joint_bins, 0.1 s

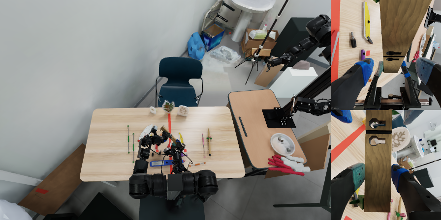R joints -6 8 -40 81 -52 -31 -26, 319 -52 138, 98 1 -18, 15 -55 82, 32. L joints -19 -9 12 81 -68 20 66, 341 -3 165, 32 -76 -57, 16 -55 82, 57. Camera -97 46 1329, 49 -3 -87, -4 -100 1

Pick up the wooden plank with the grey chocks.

128 128 128 128 128 128 128 0 127 129 129 125 129 128 128 154
